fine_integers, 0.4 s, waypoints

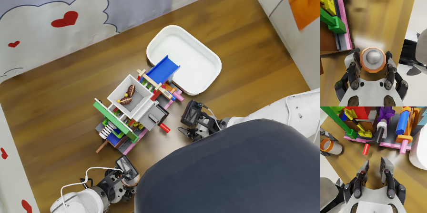R 285 -103 77, 51 61 -61, 64 -74 -21, 32. L 207 109 48, 14 -66 -74, -97 -25 4, 65. Camera 179 25 1030, 20 -9 -98, -42 -91 0
28512,-10275,7656,-23383,-7438,-10233,3203,20725,10912,4848,20348,-15514,7520,6501

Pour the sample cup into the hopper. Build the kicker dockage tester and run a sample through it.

28127,-8064,7354,-22868,-4074,-10792,3220,20548,10893,3509,20296,-15527,7552,2470
